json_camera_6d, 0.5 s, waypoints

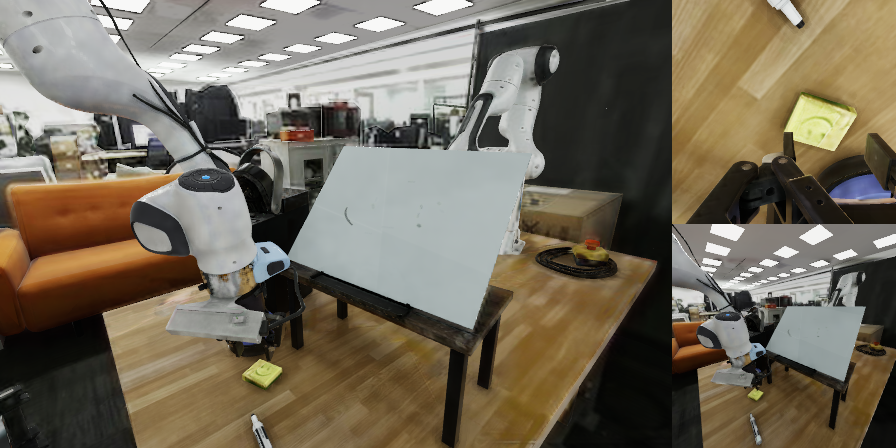R -150 235 606, 6 87 50, -98 -4 18, 56. Camera 481, -2 -96 -29
{"arm": {"position": [-0.150, 0.235, 0.606], "rotation": [-0.173, 0.500, -0.848, -0.983, -0.036, 0.179], "gripper": 0.056}}

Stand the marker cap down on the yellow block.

{"arm": {"position": [-0.145, 0.185, 0.564], "rotation": [0.189, 0.087, -0.978, -0.980, 0.072, -0.183], "gripper": 0.056}}
